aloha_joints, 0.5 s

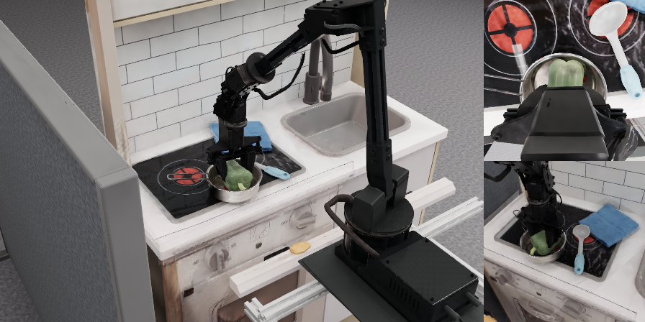R joints 16 11 33 4 45 21, 264 78 42, -2 1 -100, -13 -99 0, 39. Camera -462 528 651, 69 -44 -57, -54 -84 0
[0.285, 0.187, 0.584, 0.074, 0.782, 0.365, 0.70]

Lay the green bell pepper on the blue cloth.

[0.288, 0.078, 0.524, 0.061, 0.917, 0.383, 0.00]
